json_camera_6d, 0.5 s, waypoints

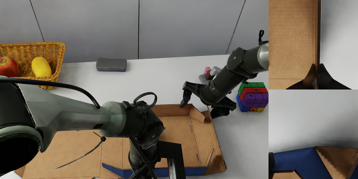R 197 57 765, -31 54 79, 91 40 8, 96. L 21 209 625, 0 64 77, 4 77 -64, 2. Camera 652, 0 -66 -75
{"right": {"position": [0.197, 0.057, 0.765], "rotation": [0.265, -0.744, 0.613, 0.915, 0.395, 0.085], "gripper": 0.096}, "left": {"position": [0.021, 0.209, 0.625], "rotation": [0.999, -0.027, 0.025, 0.036, 0.767, -0.641], "gripper": 0.002}}

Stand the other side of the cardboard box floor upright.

{"right": {"position": [0.197, 0.059, 0.767], "rotation": [0.267, -0.740, 0.618, 0.914, 0.397, 0.080], "gripper": 0.096}, "left": {"position": [0.021, 0.209, 0.625], "rotation": [0.999, -0.028, 0.024, 0.037, 0.766, -0.642], "gripper": 0.000}}
